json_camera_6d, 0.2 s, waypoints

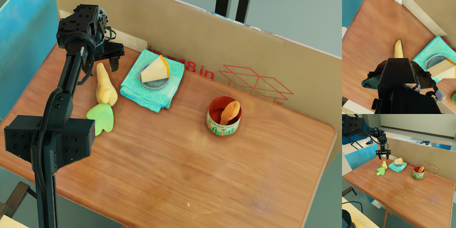R -137 -93 921, 0 43 90, 97 -22 11, 37. Camera 847, 0 -45 -90
{"arm": {"position": [-0.137, -0.093, 0.921], "rotation": [-0.244, -0.873, 0.422, 0.970, -0.220, 0.106], "gripper": 0.037}}

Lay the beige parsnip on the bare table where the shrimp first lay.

{"arm": {"position": [-0.135, -0.082, 0.935], "rotation": [-0.231, -0.867, 0.442, 0.973, -0.211, 0.095], "gripper": 0.038}}
